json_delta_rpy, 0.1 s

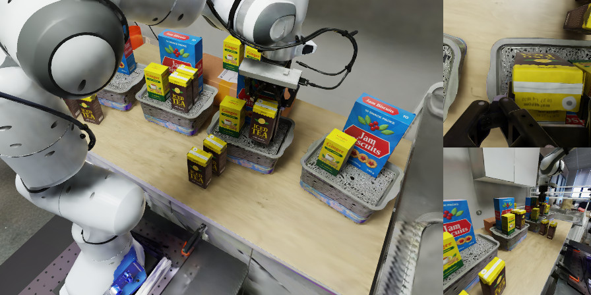R 475 -170 230, -6 0 -100, -11 99 0, 61. Camera -161 -398 790, 59 34 -73, 52 -85 2

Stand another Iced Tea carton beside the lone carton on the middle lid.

{"arm": {"position": {"x": 0.0, "y": 0.0, "z": -0.4}, "grip": 0.25}}
